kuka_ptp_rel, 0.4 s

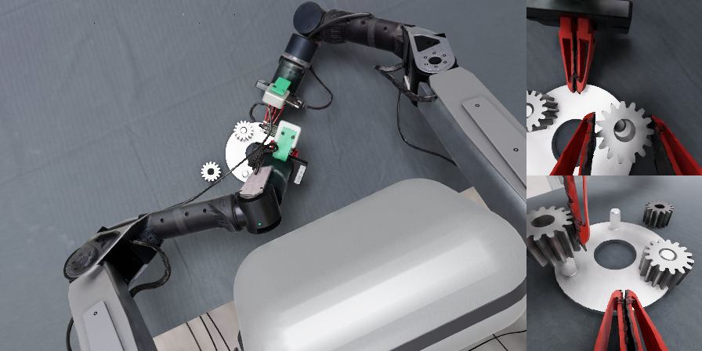R joints 11 167 -137 49 -82 -115, 399 -66 16, -55 72 -42, 79 61 1, 0. L joints -1 165 -56 73 80 -57, 330 -67 54, 42 -47 -78, -74 -67 0, 42. Camera 201 46 900, 12 -6 -99, -44 -90 0

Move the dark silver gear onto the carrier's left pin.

R: PTP_REL {A1 -0.01, A2 -0.03, A3 0.06, A4 -0.01, A5 0.02, A6 0.02}
L: PTP_REL {A1 -3.76, A2 -12.94, A3 4.42, A4 -12.06, A5 -15.88, A6 17.74}
L: GRIP(28.2)
